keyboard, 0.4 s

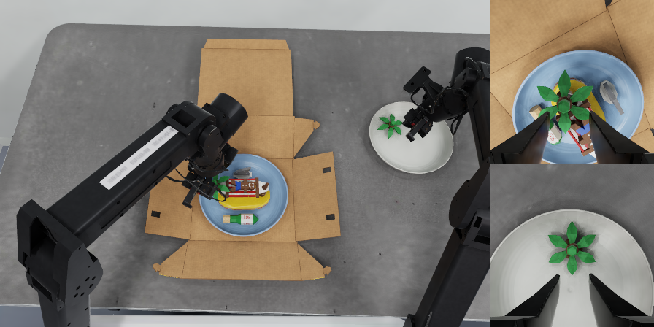R 381 774 499, -22 93 30, 69 -7 72, 25. L -58 734 334, 6 99 11, 47 -13 87, 34. Camera 848, 0 89 45, 100 0 0

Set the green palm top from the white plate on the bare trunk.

R> a11 f26 w12 x1 L> a53 r4 s30 i10 e17 l5 z2
